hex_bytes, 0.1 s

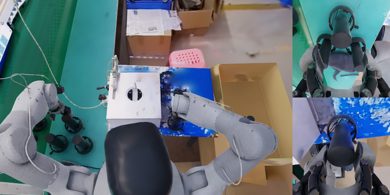R 162 1030 396, 3 98 17, 98 0 -18, 52. L -436 963 377, 0 100 0, 100 0 8, 82. Camera 1181, -1 90 44, 100 1 0

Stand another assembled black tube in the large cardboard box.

81880F7988037FE808C058008008008008008005A3
